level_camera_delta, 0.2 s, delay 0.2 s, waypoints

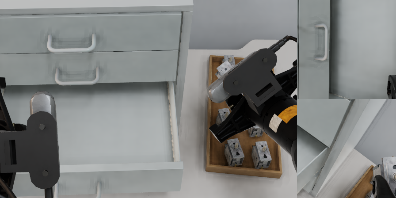R 135 540 441, -32 43 85, 78 -38 49, 25. L -139 497 301, 30 77 57, 8 57 -82, 2. Camera 765, 1 80 60, 100 -1 0

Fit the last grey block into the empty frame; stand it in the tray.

R521515529488510505475 L495510500496486489499
